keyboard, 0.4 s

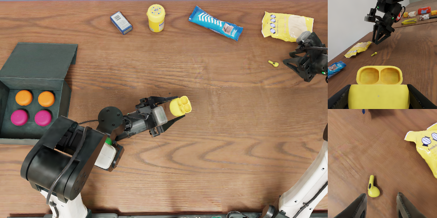R 396 842 460, -54 64 54, 68 -4 73, 29. L 38 763 268, 93 1 37, 35 24 -90, 49. Camera 906, 1 94 33, 100 -1 0

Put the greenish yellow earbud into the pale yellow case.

R> a8 f22 s10 k2 j1 L> x11
